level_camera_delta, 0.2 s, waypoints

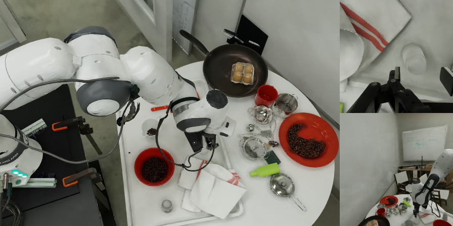R 145 1150 466, 0 100 0, -39 0 92, 60. Camera 1252, 0 89 46, 100 0 0

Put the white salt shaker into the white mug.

R502525500500500500499
